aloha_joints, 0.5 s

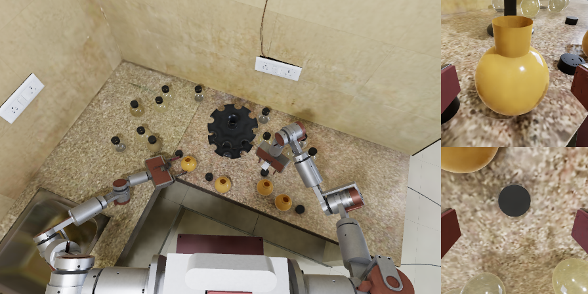R joints 153 -82 -129 -64 41 112 -108, 532 -212 93, 0 0 -100, 64 77 0, 83. L joints -100 -52 144 -87 35 -19 -62, 528 220 70, 47 -83 -31, -87 -50 1, 84. Camera 39 29 1300, 44 0 -90, 3 -100 2
[-1.745, -0.904, 2.518, -1.515, 0.610, -0.329, -1.085, 1.00, 2.665, -1.429, -2.245, -1.111, 0.714, 1.962, -1.886, 0.99]

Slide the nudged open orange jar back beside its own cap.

[-1.733, -0.889, 2.512, -1.534, 0.610, -0.319, -1.087, 1.00, 2.665, -1.429, -2.245, -1.111, 0.714, 1.962, -1.886, 1.00]
